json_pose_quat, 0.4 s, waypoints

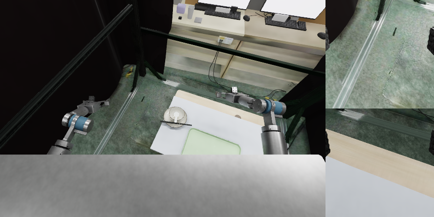R 616 -409 255, 72 0 -70, -1 -100 0, 92. L 578 391 227, 74 1 -67, 1 -100 0, 92. Base. Camera 54 -1 1001, 51 -1 -86, 0 -100 1
{"right": {"position": [0.616, -0.409, 0.255], "rotation": [0.000, 0.921, -0.003, 0.389], "gripper": 0.092}, "left": {"position": [0.578, 0.391, 0.227], "rotation": [0.003, -0.914, -0.002, -0.405], "gripper": 0.092}, "base": [0.000, 0.000, 0.000]}

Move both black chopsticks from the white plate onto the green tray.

{"right": {"rotation": [0.000, 0.921, -0.002, 0.389]}, "base": [0.020, 0.000, 0.033]}
